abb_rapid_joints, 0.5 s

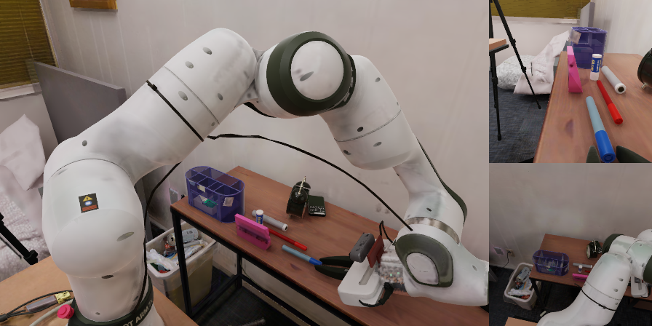R joints -22 52 -27 -102 57 85 -125, 417 -200 22, 1 89 -45, 100 -1 0, 23. Camera -136 -374 616, 69 54 -48, 62 -79 0
MoveAbsJ [-21.9,51.6,-26.7,-101.6,57.4,85.5,-125.2], vmax, fine, tool0;
g_MoveTo 22.8;

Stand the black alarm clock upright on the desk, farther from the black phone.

MoveAbsJ [-23.0,48.6,-27.7,-101.3,55.5,83.2,-123.6], vmax, fine, tool0;
g_MoveTo 87.6;
